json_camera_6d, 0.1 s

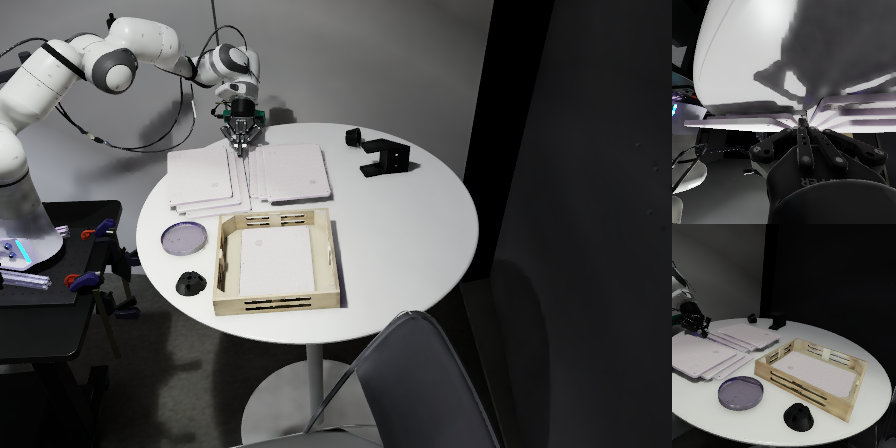R -288 -214 1762, -1 96 -29, 100 1 -2, 2. Camera 1006, 0 -76 -65
{"arm": {"position": [-0.288, -0.214, 1.762], "rotation": [0.015, 0.290, 0.957, 1.000, 0.008, -0.018], "gripper": 0.002}}

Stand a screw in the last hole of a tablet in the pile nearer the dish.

{"arm": {"position": [-0.289, -0.220, 1.755], "rotation": [0.011, 0.293, 0.956, 1.000, 0.016, -0.016], "gripper": 0.001}}
